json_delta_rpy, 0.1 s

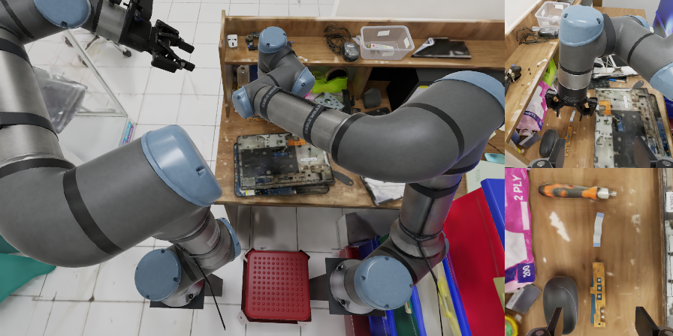R 620 6 123, 16 0 -99, -99 -3 -16, 67. L 517 218 412, 12 -78 -62, -99 -15 0, 66. Camera -44 33 908, 44 2 -90, 3 -100 -1

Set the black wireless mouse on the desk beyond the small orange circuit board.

{"done": true}
